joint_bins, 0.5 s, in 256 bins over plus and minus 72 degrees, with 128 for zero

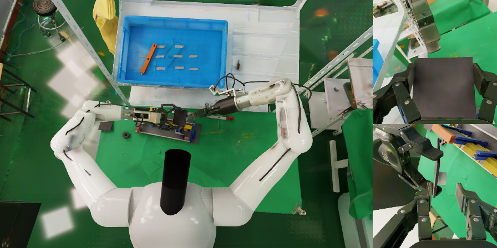R joints 132 -46 -102 47 -29 -92 78, 394 -83 342, -3 78 -62, 25 -60 -76, 34. L joints -111 47 107 -54 2 74 46, 393 -39 319, -1 -97 -25, -91 11 -39, 77. Camera 40 -42 1347, 30 -1 -95, -1 -100 1

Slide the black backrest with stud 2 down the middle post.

126 128 127 136 128 136 130 91 128 128 128 128 128 128 128 97
